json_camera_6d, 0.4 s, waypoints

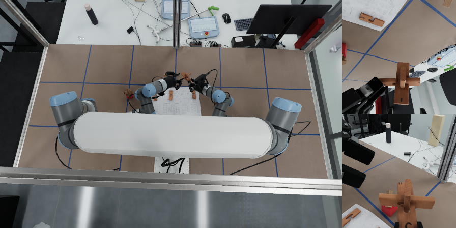R 145 -236 1498, -50 -42 76, 77 -62 16, 27. L 62 -255 1430, 65 -39 66, -58 -81 9, 41. Camera 1635, -1 -30 -95
{"right": {"position": [0.145, -0.236, 1.498], "rotation": [-0.403, -0.660, -0.634, 0.767, -0.621, 0.159], "gripper": 0.027}, "left": {"position": [0.062, -0.255, 1.430], "rotation": [-0.498, 0.437, 0.749, -0.576, -0.812, 0.092], "gripper": 0.041}}

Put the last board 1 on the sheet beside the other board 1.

{"right": {"position": [0.145, -0.236, 1.497], "rotation": [-0.403, -0.660, -0.634, 0.767, -0.621, 0.159], "gripper": 0.000}, "left": {"position": [0.103, -0.270, 1.461], "rotation": [-0.542, 0.507, 0.670, -0.683, -0.730, 0.000], "gripper": 0.041}}
